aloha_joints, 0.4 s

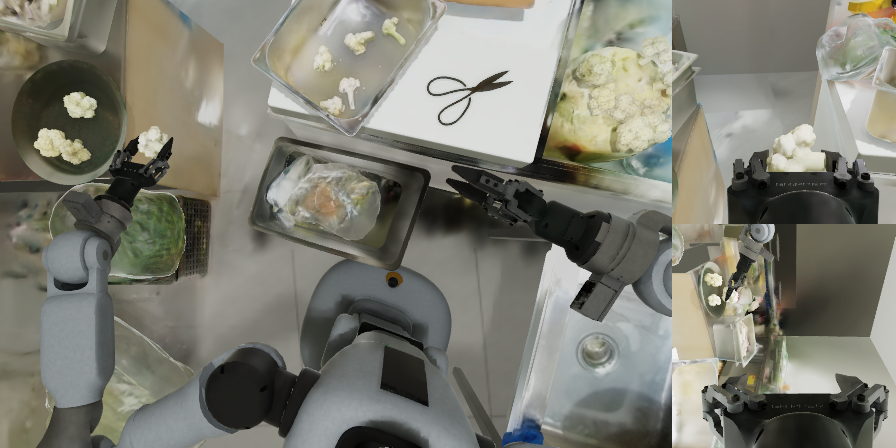R joints -112 -32 87 118 18 31 0, 384 46 443, 12 99 -9, 0 9 100, 101. L joints 152 -52 -108 -114 -76 26 19, 315 615 156, 86 8 -51, 13 -99 7, 63. Camera 285 103 1019, -2 11 -99, 33 -94 -11
[2.647, -0.912, -1.892, -1.992, -1.320, 0.449, 0.339, 0.62, -1.963, -0.556, 1.525, 2.068, 0.317, 0.546, 0.004, 0.99]

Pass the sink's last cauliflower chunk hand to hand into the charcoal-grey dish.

[2.635, -0.879, -1.846, -1.942, -1.364, 0.459, 0.199, 0.52, -1.964, -0.556, 1.527, 2.068, 0.317, 0.546, 0.004, 1.00]
